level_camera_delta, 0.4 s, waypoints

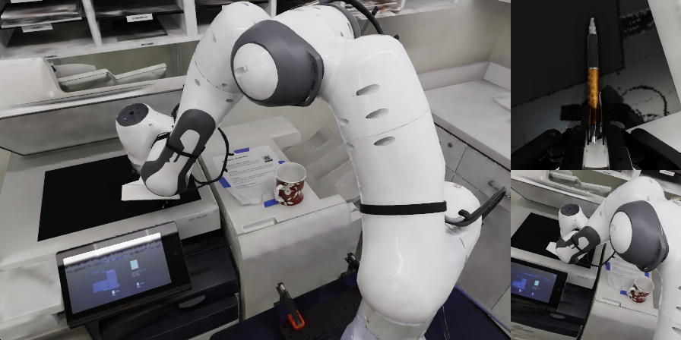R -262 693 737, -1 96 28, 100 0 5, 15. Camera 710, 0 63 78, 100 0 0

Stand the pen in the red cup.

R618393487465478495485
